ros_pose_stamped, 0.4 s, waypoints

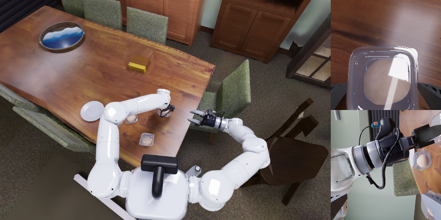R 464 -148 192, 19 98 3, -1 4 -100, 82. L 578 26 64, 34 -2 -94, -7 -100 0, 77. Camera -101 -21 1208, 51 3 -86, 8 -100 1
right_pose: {position: {x: 0.4642, y: -0.1478, z: 0.1923}, orientation: {x: -0.691, y: 0.075, z: -0.063, w: 0.716}}
right_gripper: {position: 0.0820}
left_pose: {position: {x: 0.5779, y: 0.0256, z: 0.0637}, orientation: {x: 0.985, y: -0.036, z: 0.171, w: 0.005}}
left_gripper: {position: 0.0772}

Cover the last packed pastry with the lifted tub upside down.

right_pose: {position: {x: 0.4643, y: -0.1477, z: 0.1924}, orientation: {x: -0.692, y: 0.072, z: -0.064, w: 0.716}}
right_gripper: {position: 0.0826}
left_pose: {position: {x: 0.5720, y: 0.0252, z: 0.0777}, orientation: {x: 0.984, y: -0.035, z: 0.173, w: 0.003}}
left_gripper: {position: 0.0826}
